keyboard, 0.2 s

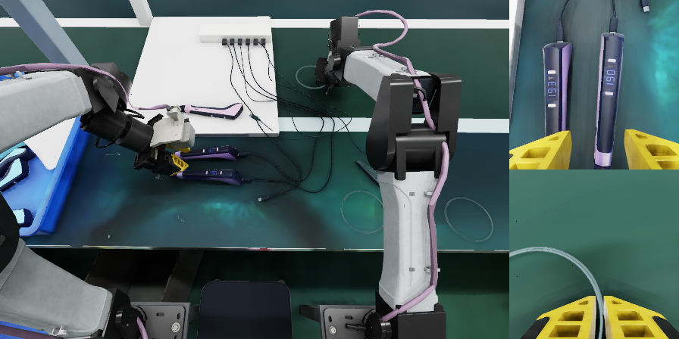R 224 545 591, 12 75 65, 98 -1 -18, 5. L -158 474 271, 61 79 3, 3 1 -100, 36. Camera 563, 0 89 45, 100 0 0

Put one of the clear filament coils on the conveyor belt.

R> f5 w2 x5 L> d7 f10 w1 e3
